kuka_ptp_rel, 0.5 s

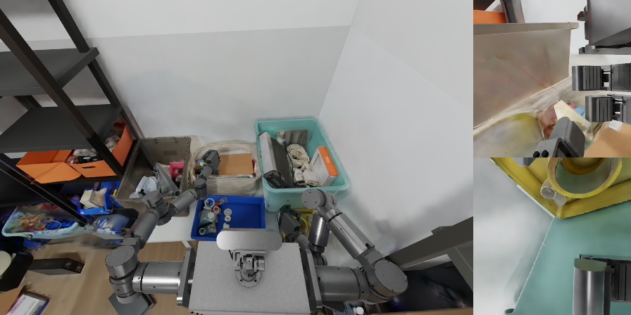R joints -5 115 -52 -124 14 109 74, 330 -284 166, 34 -77 -54, -94 -32 -13, 121, tips -61 -30 152, -102 -168 146, -78 -189 143, -6 -90 63. L joints -152 -88 -15 37 -160 21 -13, 723 290 207, 16 85 -51, 98 -10 15, 9, tips -59 94 116, -56 114 113, -25 115 107, -11 105 32. Camera -111 8 1214, 66 5 -75, 3 -100 -3

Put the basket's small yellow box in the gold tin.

R: GRIP(122.5)
L: PTP_REL {A1 2.19, A2 1.05, A3 -7.58, A4 9.39, A5 -2.58, A6 8.35, A7 9.32}
L: GRIP(5.8)
